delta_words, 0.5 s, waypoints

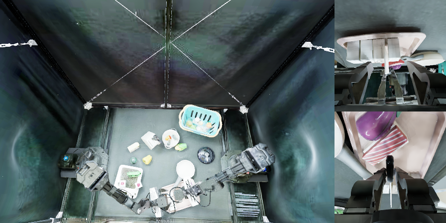R 118 1185 37, -37 92 -10, 28 1 -96, 10. L 26 1188 15, 75 60 26, -27 -7 96, 60. Camera 1244, 2 90 44, 100 -2 0

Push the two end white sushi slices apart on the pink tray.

R left 6 up 1 away 15 cw 1 close 10 L left 5 down 16 away 2 tipaway 1 tipleft 1 open 2
